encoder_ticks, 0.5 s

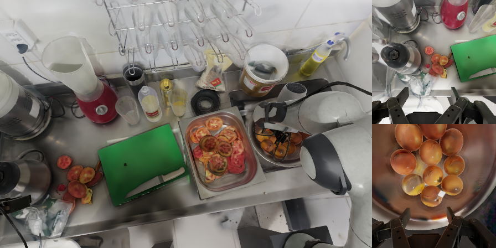R joints 15 44 -18 -121 23 146 39, 483 -358 145, -25 0 -97, -84 -50 21, 75. L joints 28 -39 14 -151 0 124 40, 313 552 567, 26 -1 -97, 0 -100 1, 88. Camera 222 97 1207, 35 -5 -94, -16 -99 0
2220,2544,1839,676,2314,3704,2488,75,2362,1600,2211,328,2047,3454,2498,88

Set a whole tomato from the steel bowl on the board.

2209,2539,1843,673,2313,3704,2484,74,2362,1600,2211,329,2047,3454,2498,87
